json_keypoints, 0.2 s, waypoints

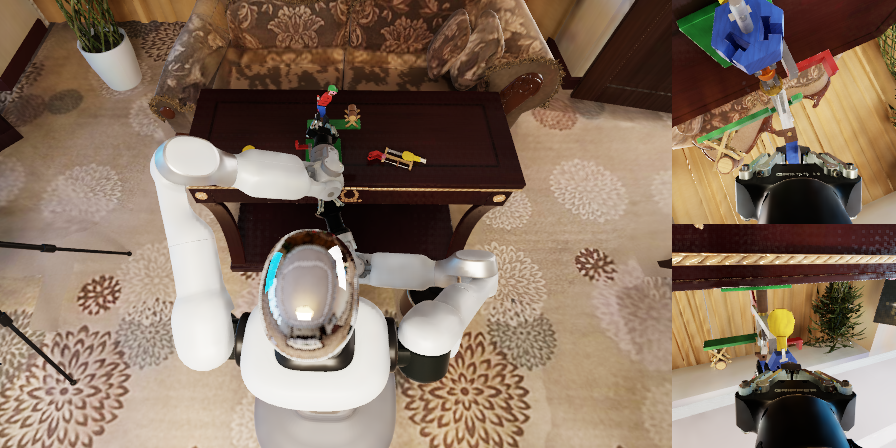R 538 33 102, 86 37 35, -39 92 0, 0. L 701 32 213, 98 9 -18, -2 92 39, 17. Camera -162 -37 1054, 49 1 -87, 3 -100 1
{"right": {"points": [434.3, -11.2, 59.9, 541.7, 24.0, 101.6, 533.8, 42.4, 101.5]}, "left": {"points": [583.0, 20.6, 233.8, 700.3, 48.7, 219.9, 700.9, 14.9, 205.4]}}

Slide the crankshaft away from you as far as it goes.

{"right": {"points": [434.5, -11.3, 59.9, 541.9, 23.7, 101.5, 534.0, 42.1, 101.4]}, "left": {"points": [583.6, 22.7, 227.3, 701.0, 43.3, 210.2, 701.3, 24.9, 202.3]}}
